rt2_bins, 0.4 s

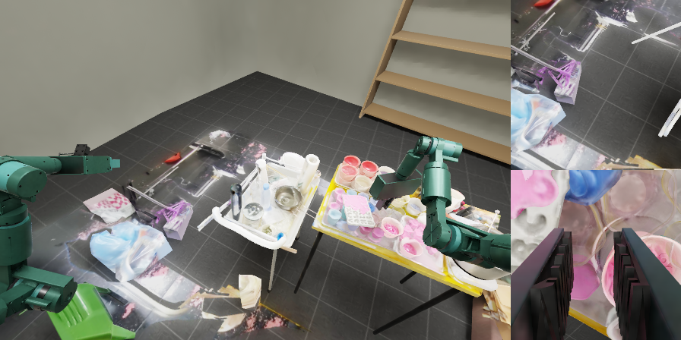R 570 -489 123, -1 -1 -100, 19 -98 0, 18. L 553 476 357, 75 0 -67, 1 -100 0, 80. Base. Camera 57 2 825, 71 0 -70, 0 -100 0

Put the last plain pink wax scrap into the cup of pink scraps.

0 147 159 114 129 128 124 198 128 128 128 128 128 128 0 128 128 128
